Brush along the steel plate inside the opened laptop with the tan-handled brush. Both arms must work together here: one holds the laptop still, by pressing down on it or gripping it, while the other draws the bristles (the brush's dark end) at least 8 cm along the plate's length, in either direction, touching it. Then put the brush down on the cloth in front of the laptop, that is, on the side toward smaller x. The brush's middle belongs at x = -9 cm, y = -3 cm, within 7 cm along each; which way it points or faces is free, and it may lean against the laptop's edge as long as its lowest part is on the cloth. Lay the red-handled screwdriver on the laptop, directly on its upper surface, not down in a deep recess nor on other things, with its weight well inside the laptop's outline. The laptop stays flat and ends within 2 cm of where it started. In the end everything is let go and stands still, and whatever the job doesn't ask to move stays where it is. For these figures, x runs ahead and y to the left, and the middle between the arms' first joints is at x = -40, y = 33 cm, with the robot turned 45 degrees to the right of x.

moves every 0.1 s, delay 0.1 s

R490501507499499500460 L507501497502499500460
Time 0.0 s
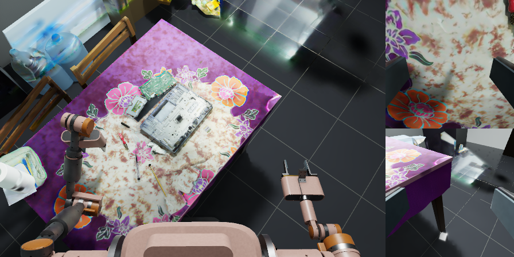C568 R602803333501536593600501498078e611779183 L391803348498600498600502504078e387783288

R479500514498497500460 L514504493503497501460
R461499528497494500460 L527507488505495502469
R448499537496492499460 L536508484507493502485
R442498542496492499471 L541509482508493502494
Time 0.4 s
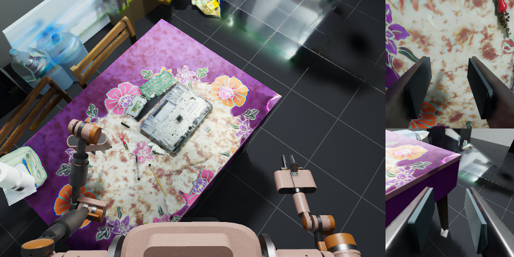C568 R589804344496541591600500504007e606786195 L401804344496600506599503513030e393786282

R442499543496492500493 L542509481508493502500
R441498544496492500500 L543509481508494502500
R441498543496491500500 L543509481509494502500e514512473
R441498543496491500500 L543509481509494502500e509510475
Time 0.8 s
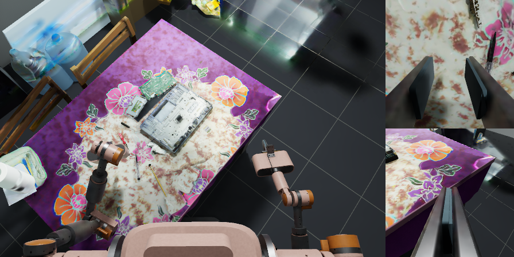C568 R566805361487547587599499515000e593796220 L418807337492598518597503525029e402792272

R442500542496492499500e472506561 L541509481508494503500
R441500542496492499500 L541509481508493503500
R441500542496491499500 L542509481508494503500
R442500542495491499500 L543509481508494503500e511504485
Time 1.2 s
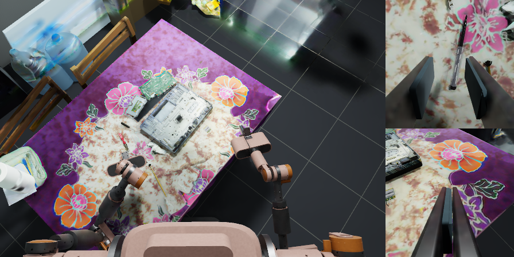C568 R540807381477554581596499528000e582797248 L437809329485594531592502539029e409796262

R443500542495492499500e489488565 L543509481508493503500e511503487
R443499542496492499500e494484566 L541509481508495504500
R444500542496491498500 L541509481508494504500
R445501542495492498500 L531507486506496503500
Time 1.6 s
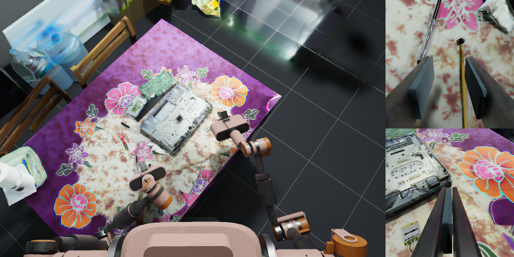C568 R521808396471560575593499537000e576791270 L451812323479589540588500548029e415796257

R444501541495492499500 L522506489504498502500
R457499531497494500500e496472550 L510504494
R471499522498496500500e504477539 L503503498
R489500512500497498500
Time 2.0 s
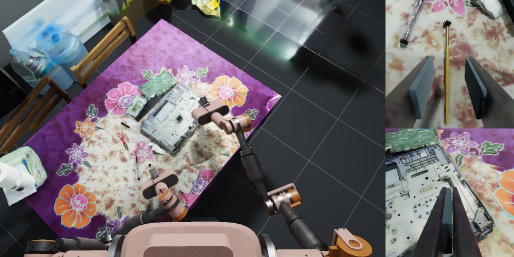C568 R501808408465564568589501545000e570781288 L457813321477587543587499549029e419796254

R497501503
L500502499
L499502499
hold
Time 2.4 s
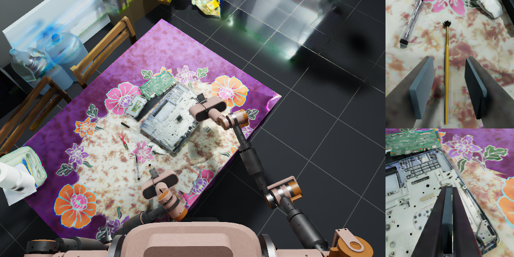C568 R501808410465564568589500546000e571779291 L457813321477587543587499549029e418797253

R500508499 L499508500
R499516500 L499514499
R498527500 L498523499
R497533500e509501503 L498530499
R499526499e512500505 L497528498
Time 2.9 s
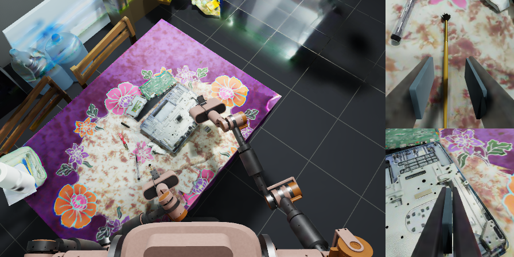C568 R499817410464564568589501546000e572779291 L457821321477587543587499549029e416797250

R502516498 L498522498499500501500e498502486
R501506500 L499514499e502501488
R501502500 L499509499
R501501499e507499504 L500504500
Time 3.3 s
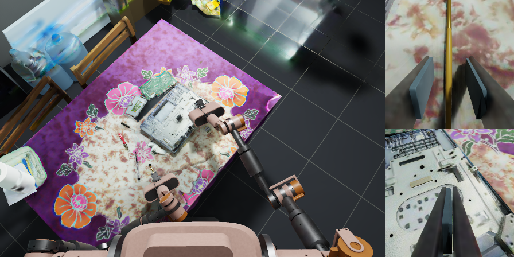C568 R500820410464564568589500546000e574779292 L456827321476587542587500550029e415798247

Re507499504
R501502499
hold
hold
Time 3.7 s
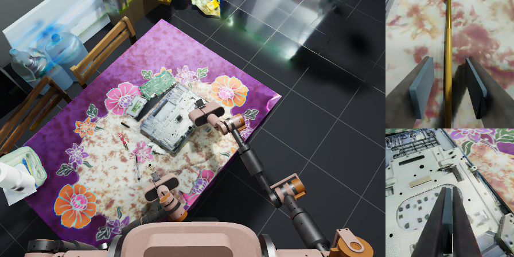C568 R500820410464564568589500546000e575779293 L456827321476587542587500550029e415798246

L501501500500500500471
L501502500500500500471
L502502500500500500489
L500502498
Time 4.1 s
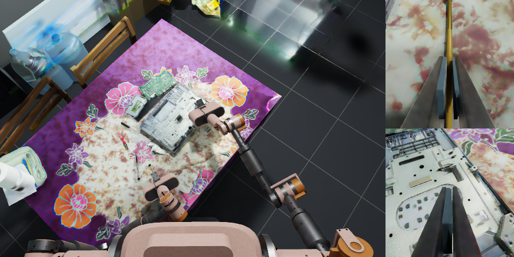C568 R500820410464564568589500546000e575779293 L456827321475587542587500550004e415798246

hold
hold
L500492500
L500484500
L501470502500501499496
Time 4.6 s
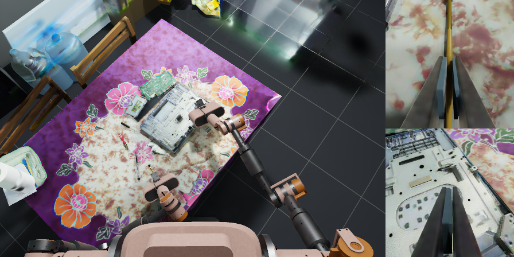C568 R500820410464564568589500546000e575779293 L456825320475588541587501550004e416798248

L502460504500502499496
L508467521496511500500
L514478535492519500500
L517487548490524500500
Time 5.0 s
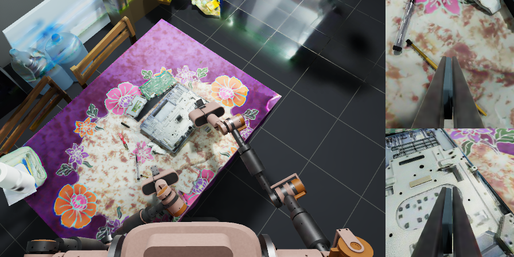C568 R500820410464564568589500546000e575779293 L459813327482590539594504535000e420796256

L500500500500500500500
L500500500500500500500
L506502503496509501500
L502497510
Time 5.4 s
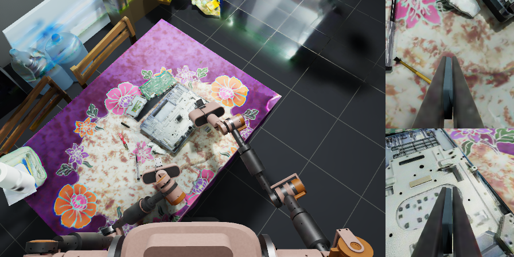C568 R500820410464564568589500546000e575779293 L461812333486591538597505525000e421794262

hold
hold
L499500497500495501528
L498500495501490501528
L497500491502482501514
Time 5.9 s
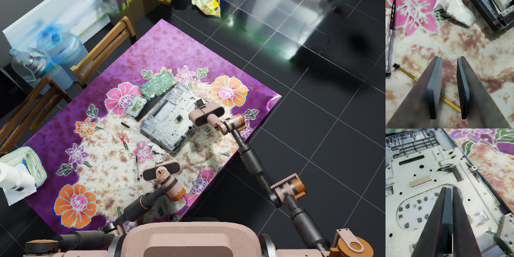C568 R500820410464564568589500546000e575779293 L461812332482591537595505532027e423793264

L496501488503475501500e514497498
L497501487503473501500e510496506
L496500487503473502500
L496500487503473502500
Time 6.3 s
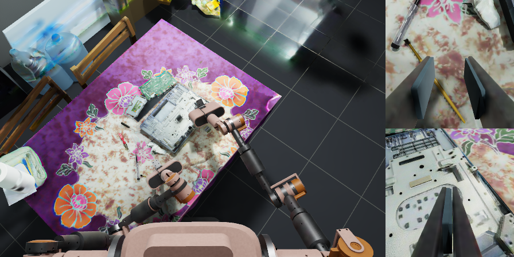C568 R500820410464564568589500546000e575779293 L459813326468590531574504567027e427792265

L495500488503473502500
L495500489503474502500
L495500488503474502500
L497500491502480501500
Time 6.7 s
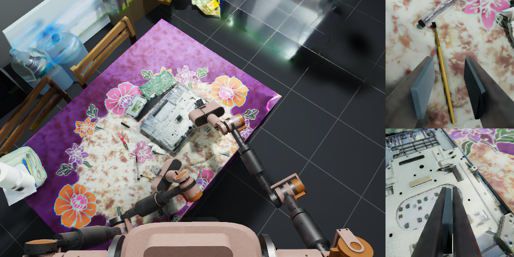C568 R500820410464564568589500546000e575779293 L457813321456588519540500592027e428789272

L498499494501487501500
L498499498500494501500
L499500500
hold
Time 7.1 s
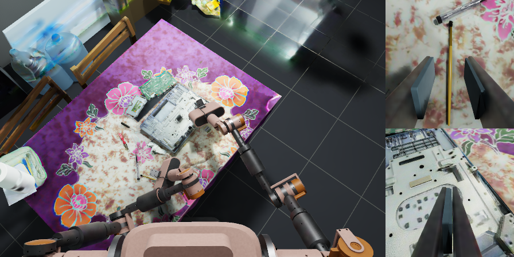C568 R500820410464564568589500546000e575779293 L456813319453587514530500596027e428788275

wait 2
L500506500
L500513500
L500523500500501500500
L499530500
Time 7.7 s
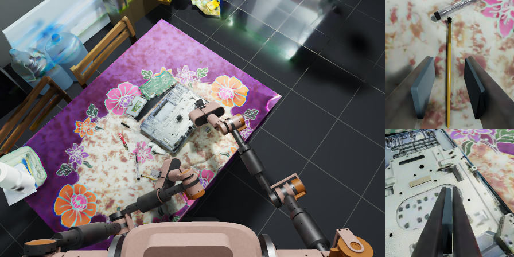C568 R500820410464564568589500546000e575779293 L457818320454587515531500595027e427788274

L498526499500501500500
L499520499
L499513499
L499508500
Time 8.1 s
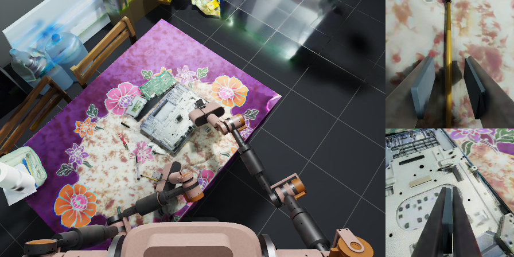C568 R500820410464564568589500546000e575779293 L457826319454587515531500595027e424790272

L500504500
hold
hold
hold
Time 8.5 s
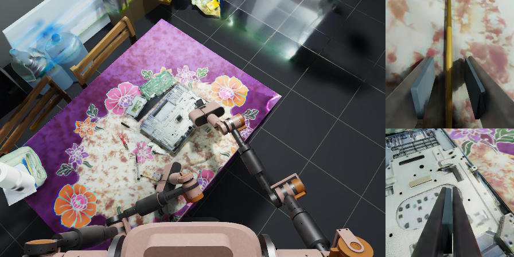C568 R500820410464564568589500546000e575779293 L457827319454587515531500595027e424790271

hold
L500501500500500500472
L500502500500500500472
L500501500500500500491
hold
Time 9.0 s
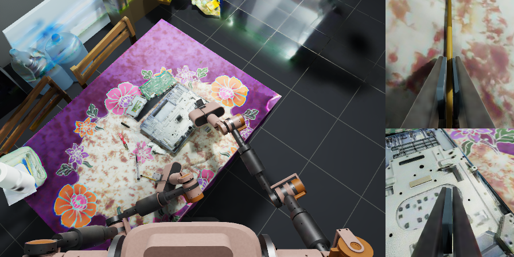C568 R500820410464564568589500546000e575779293 L457827319454587515532500595004e424790271

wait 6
L500494500
L500486500
L500473501
L501464502500501500496
L505468510498509499496
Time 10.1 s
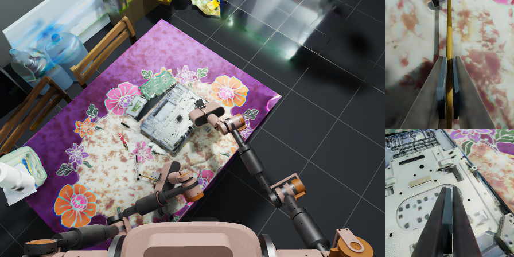C568 R500820410464564568589500546000e575779293 L456819319453587515532501595004e425789274

L508476519496516498496
L510486529494523498496
L512493535492529497496
L512496537492531497496
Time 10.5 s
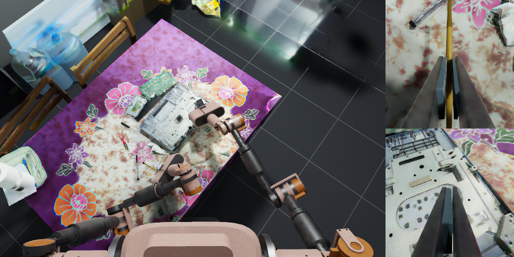C568 R500820410464564568589500546000e575779293 L461812329462590521562508578004e424784284

L511496537492530497496
L511495537492530497496
L511495538492530497496
L512496538492530497496
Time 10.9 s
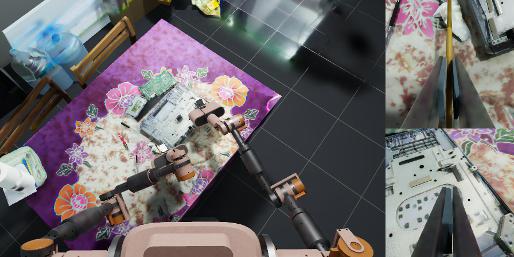C568 R500820410464564568589500546000e575779293 L466811344477594523591512540004e418777296

L512496538492530497496
L511495537492530497496
L511495537492529497496
L511495537492529497496
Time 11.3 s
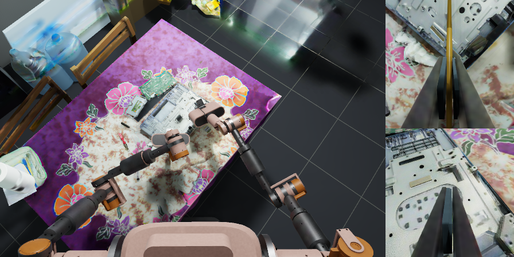C568 R500820410464564568589500546000e575779293 L473809360492598518599510487004e413766308

L511495537492529497496
L511495537492529497496
L511495536491529498496
L509496528493521498496
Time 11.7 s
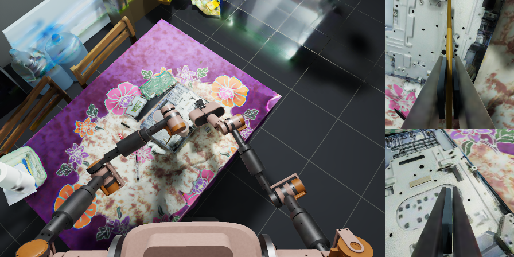C568 R500820410464564568589500546000e575779293 L476808373500600508585504448004e414755316

L506496520496513498496
L503498509498507499496
L501499503
hold
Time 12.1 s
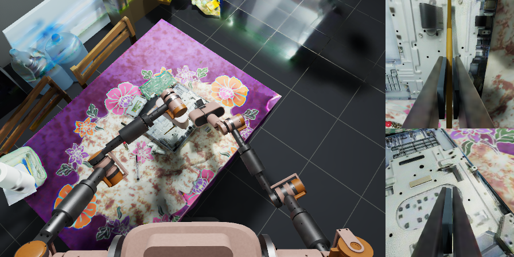C568 R500820410464564568589500546000e575779293 L478808379503600504579500438004e417748320

hold
hold
R501504499 L500504499
R502508497 L500509498
R502507497 L498511497500499500496
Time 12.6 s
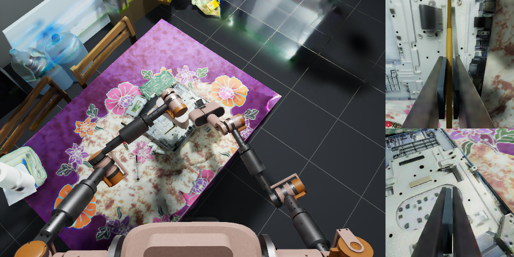C568 R500820410464563569589500546000e576779293 L478809378503600504579500438004e417748320

R502506497 L496514495
R501505497e509499505 L492511490
R501505497e510498507 L489507485
R502505498 L485505481
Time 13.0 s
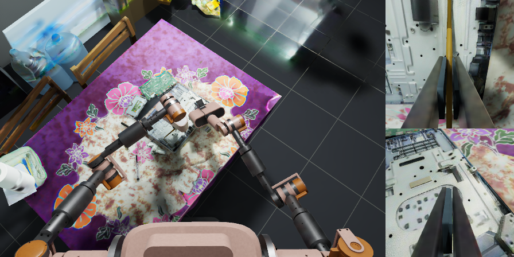C568 R500820410464562570589500546000e577779293 L476812375504600505579500439004e413753318

R502505498 L483504479e476516493
R502505498 L482504479e476515492
R502505498 L482505479
R502505498e506498505 L483504478
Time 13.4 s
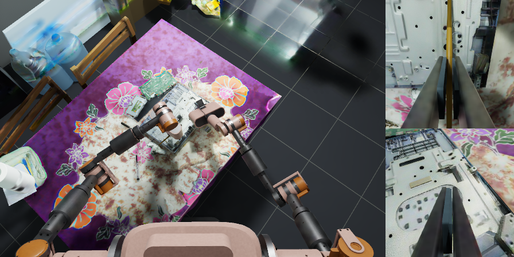C568 R500820410464562570589501546000e579779294 L470813367504600505579500439004e405759314

R501505498e508497506 L483504478
R502505498 L482505479
R502505498 L483504479
R501500500 L485503482e491518484
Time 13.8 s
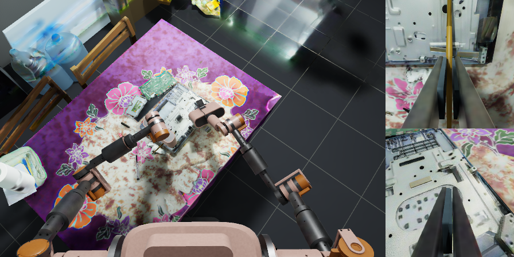C568 R500820410464562569589500546000e580778296 L463814358504600505579500439004e397766309

R499495502 L488503485e495517485
R500497502 L494503491
Re503497505 L498502497
Re503498504
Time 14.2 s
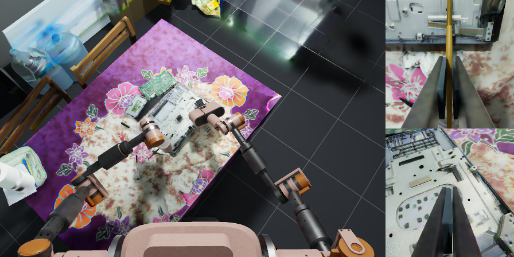C568 R500820410464564568589500546000e580777296 L461815355504600505579500439004e396769307

hold
hold
hold
R500491499 L501494499
R500483499 L503488499
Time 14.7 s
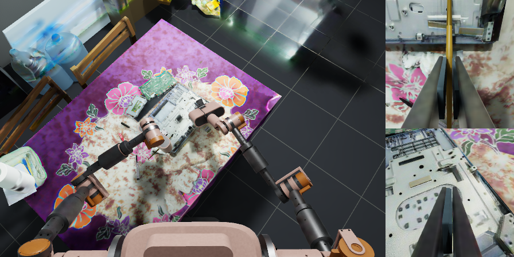C568 R500820410465564568589500546000e582777297 L460815355503600504579500439004e396769307

R506470498 L522488501504502497496
R511460495 L540491502507504495496
R528465496502503501500 L556498501508506493496
R542476496502505501500 L564503502508507492496
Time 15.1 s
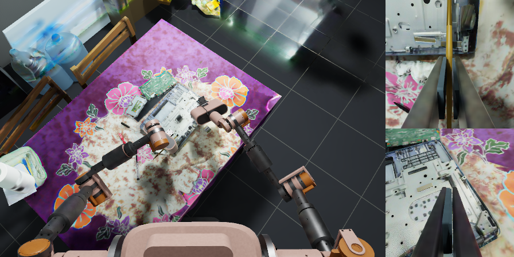C568 R507805408466563570590500544000e589778297 L476812355510599512576500435004e404769306

R550483496502505501500e537508491 L567506501509507491496e535509489
R553486496502506501500e538508489 L567506501509507491496e535510486
R554487496502506500500 L553516499507506493496
R554487495502505500500 L539523500505504495496
